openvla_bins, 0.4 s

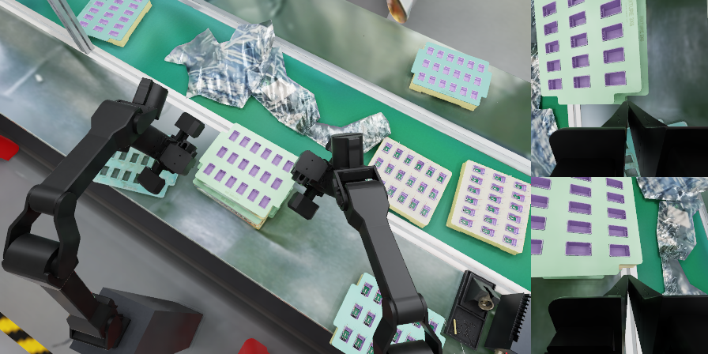R 98 -11 805, -36 -18 92, 56 -83 5, 0. L -180 -32 808, 40 31 86, -56 83 -3, 0. Camera 855, 2 -39 -92

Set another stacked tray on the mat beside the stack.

127 128 137 128 128 128 0 130 129 136 129 128 128 0
